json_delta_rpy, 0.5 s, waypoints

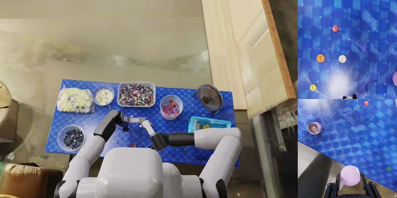R 208 -79 184, 1 0 -100, 44 -90 0, 42. L 362 103 26, 0 -16 -99, -100 1 0, 13. Camera 58 -22 1419, 34 -2 -94, -2 -100 1

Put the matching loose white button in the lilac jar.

{"right": {"position": {"x": 0.1, "y": 0.0, "z": 0.0}, "grip": 0.00}, "left": {"position": {"x": -0.5, "y": 1.2, "z": 14.7}, "rotation": {"roll": 0.5, "pitch": -0.1, "yaw": 0.1}, "grip": 0.15}}
